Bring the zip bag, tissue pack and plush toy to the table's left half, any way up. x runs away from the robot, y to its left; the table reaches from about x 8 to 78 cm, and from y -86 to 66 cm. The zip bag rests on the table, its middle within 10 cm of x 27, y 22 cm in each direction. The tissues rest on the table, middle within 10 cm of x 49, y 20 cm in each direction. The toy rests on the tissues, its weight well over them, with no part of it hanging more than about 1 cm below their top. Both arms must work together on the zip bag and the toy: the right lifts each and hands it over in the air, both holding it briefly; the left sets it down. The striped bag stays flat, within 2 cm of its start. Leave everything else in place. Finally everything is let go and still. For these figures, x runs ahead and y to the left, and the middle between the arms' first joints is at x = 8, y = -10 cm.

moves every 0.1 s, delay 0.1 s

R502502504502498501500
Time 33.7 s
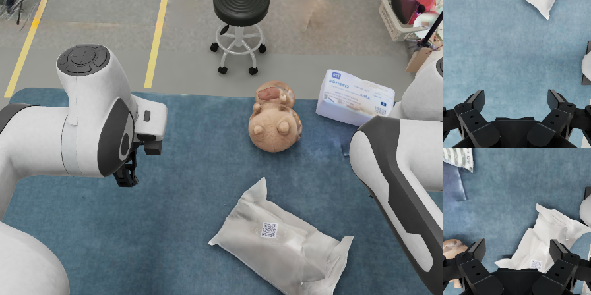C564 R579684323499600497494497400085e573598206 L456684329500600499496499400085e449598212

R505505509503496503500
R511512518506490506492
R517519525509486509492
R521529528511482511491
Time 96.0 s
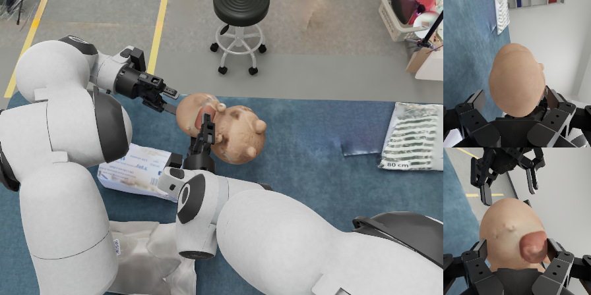C564 R487704365499521598538410520075e539599251 L475706380591514461511401490084e439626315

L513504491504497500500
L512504492502498496500
L511503492501499492500
L511502492500499490500
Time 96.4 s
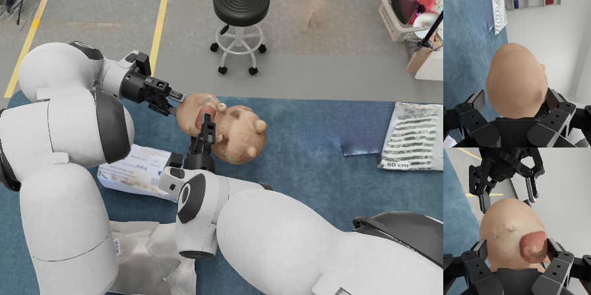C564 R487704365499521598538410519075e539599251 L478706378592511462508401490084e440626315

L509503492499500487500
L507503493498500485500
L505503493499500487500
R498500499 L505501495500501490500
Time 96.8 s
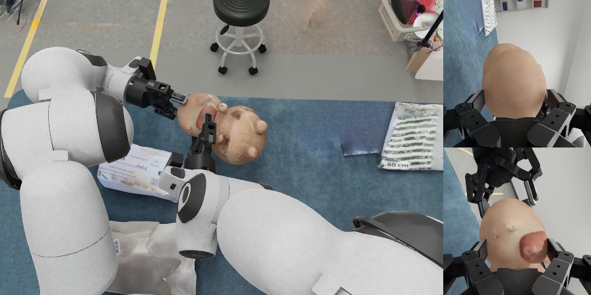C564 R488704365499521598538410519075e539599251 L480707377593501463498400494084e439628316

R498500499 L504500496501501494500
R498500499 L504499497502501496500
R498500500 L504499497503501497500
R498500500 L504499498503501498500
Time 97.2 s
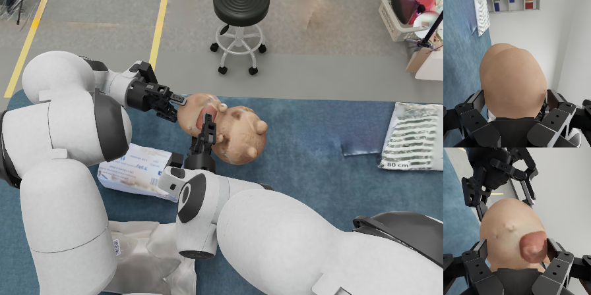C564 R488704365499521598538410519075e539599251 L481707376593495463493400496084e438630317

R498500500 L503499498502501498500
R498500499 L503500498
R497500499 L502500498
R497500499 L502499499
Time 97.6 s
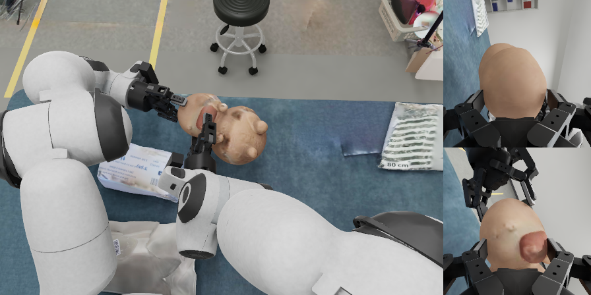C564 R488704365500521598538410519075e539599251 L481707376593495462492401494084e438631317

R498500499 L501499499
R498499499
R498499499
R498499500
R498499500 L501499499500500500470
R498499500 L501499499500500500470
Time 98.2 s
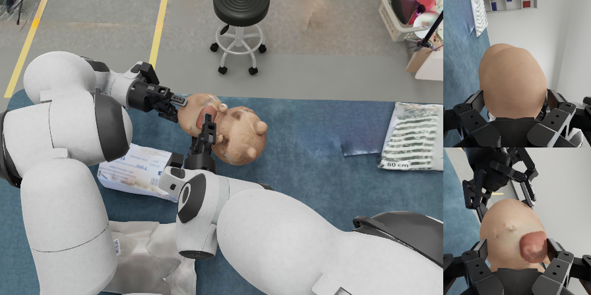C564 R488704365499521598538410519075e539599251 L481707376592494462491401494083e438631318

R498500500 L501498499500500500473
L502497498500501500477
L502497497500501500478
L502497497500501500478
L502497497
L502497497
L502497497
L502497497
L502497497
L502497497
L502497497
L502497497
L502497497
L502497497
L502497497
L502497497
L502497497
L501498498
R499500500499500501514 L500498499
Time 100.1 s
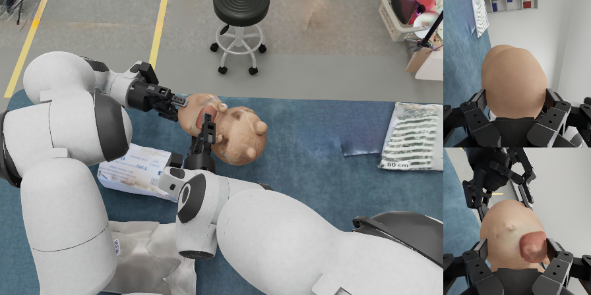C564 R488704365499521598537409519074e539599251 L481708376593495463492401494077e437631318

R499500500499500501511 L499499499
R499500500499500501511
L498501500
R504502497 L495502501
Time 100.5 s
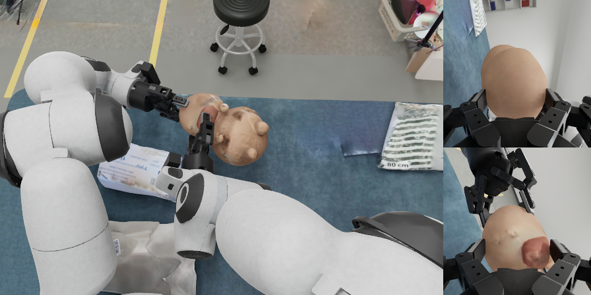C564 R486703365499520598538410519085e539599251 L482707376592493462490401494076e438631318

R506502493 L494502502
R507498479 L493502502
R508495465 L493502502
R512492453 L492503502
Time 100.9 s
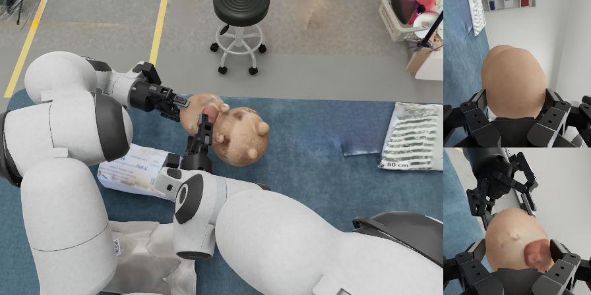C564 R485703363498521598538410520085e541598251 L482707376592493461490401494076e437631318

R517490445 L490503502
R520489452 L491504501
R533489460 L484505499
R545489468 L477507497
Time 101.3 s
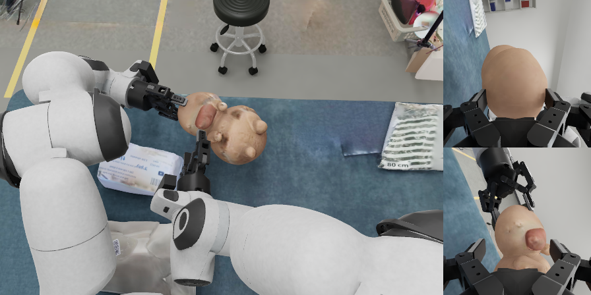C564 R485701350496521598538410520085e550594251 L480707377592494462490401493076e436632318

R543492477 L479506497499500501490
R548494483 L471506495499498501490
R551494487 L466506493499497500490
R550494491 L465506492499497500490
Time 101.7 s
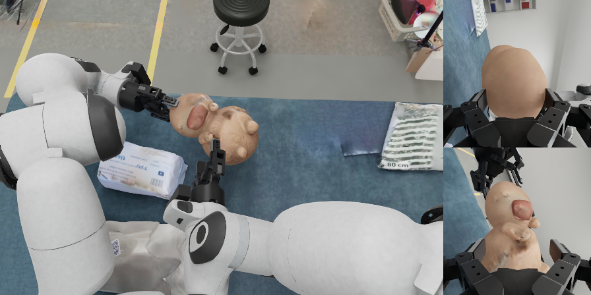C564 R494699345499521598538410520085e561592253 L474707376593493463490401494076e434633318

R547495493 L460505489499496500490
R542495493 L457505487499495500490
R535495493 L459504487499495500490
R526496493 L458504484499494500490
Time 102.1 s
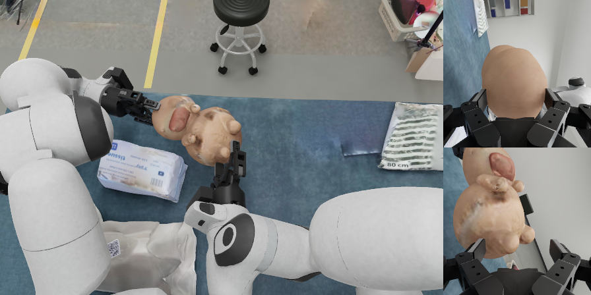C564 R504699344499522598538410520085e573591257 L462708374594492468490401495075e429633317

R519497494 L458504482499494500490
R513497495 L463504481499494500490
R511497496 L463504477498494499490
R510498496 L464503474498493499490
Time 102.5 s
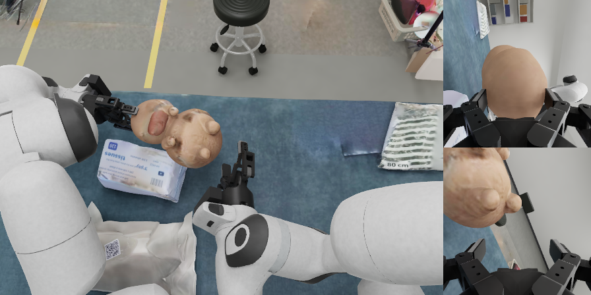C564 R508698343499523597539411522085e580591258 L448709370596491474489401496075e422634314

R510498497 L467503474498494499490
R508499497 L466504472498493500490
R506499498 L466505471498493500490
R503499499 L471504474499494500490
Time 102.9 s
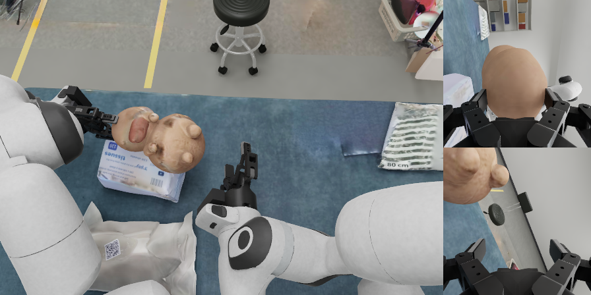C564 R510698342499522598538410520085e582591258 L437709365597489480489401497075e418634312

L473508475499495500490
L474512476499496500490
L480516480
L486520484
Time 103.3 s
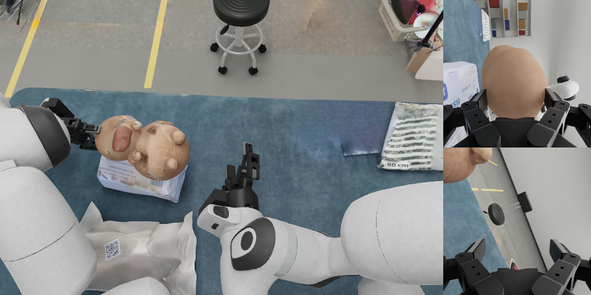C564 R510698342499522598538410520085e583592258 L428711359598489485489401498075e413634310

L492518489500500500514
L497515494500501500505
L499510496501501501510
L499507498
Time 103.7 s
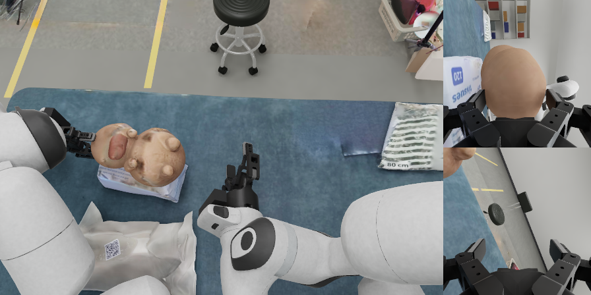C564 R510698342499522598538410520085e583592258 L425715356598488487487401499081e411637310

L498505498
L497505498
L494506498
L491506498
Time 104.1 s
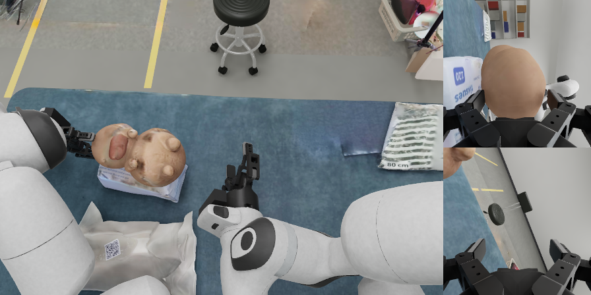C564 R510698342499522598538410520085e583592258 L425716357598488487487401498085e410637310

Re493499495 L486507498
Re493498495 L482507498500500501500
L476505497499496501500
R500503500 L471503496499492501500
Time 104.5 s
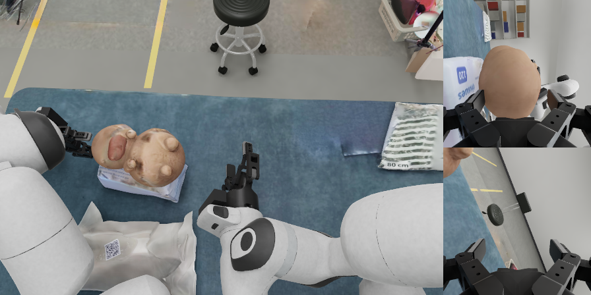C564 R510697342499521598538409519085e583591258 L422716357598488487487401497085e409639310

R499504500 L467498495499489502500
R499503500 L466494496499487501500
L470492497499487501500
L479493499498490501500
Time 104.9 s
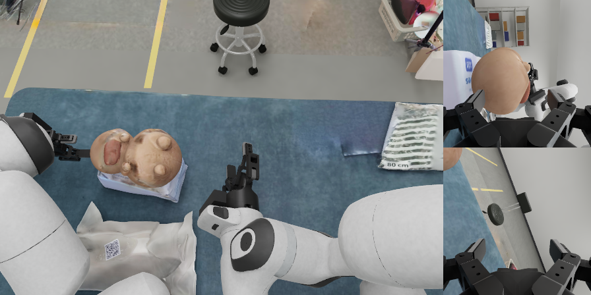C564 R510698342499521598537409520085e582591257 L413715355599487495487401495085e405639307

L485492500498492502500
L489491502498493502500
L491491502497494502500
L492491501497494501500
